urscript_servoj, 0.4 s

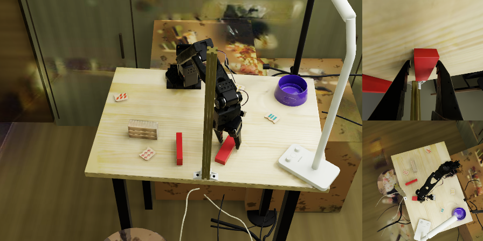R joints -26 38 -25 77 41, 230 117 14, -1 -1 -100, 42 91 -1, 37. Camera 1051 28 991, -67 -2 -74, -3 100 -1
servoj([-0.4569, 0.6617, -0.4303, 1.3426, 0.7241])
rq_move(173)

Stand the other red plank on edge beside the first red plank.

servoj([-0.4720, 0.7008, -0.5044, 1.3627, 0.7137])
rq_move(229)
